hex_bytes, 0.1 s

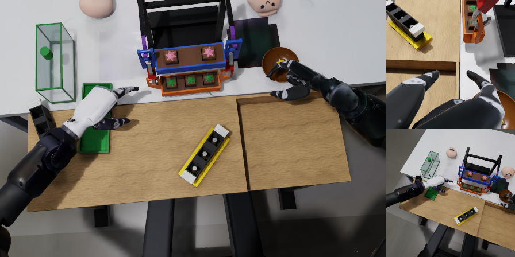R 199 898 327, -74 66 -13, -14 3 99, 40, tips -4 92 169, -5 149 186, -15 93 120, -33 96 122, -55 97 120. L -159 907 272, 64 77 6, 36 -37 86, 72, tips -2 95 161, -2 189 162, 8 104 106, 27 105 107, 46 109 109. Camera 1014, 0 97 23, 100 0 0

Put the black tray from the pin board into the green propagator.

7FA7597A08077FE8057868008008008008008008008008008008008008008008007CC7E880F7E984E8861FE800800800800800800800800800800800800800800800
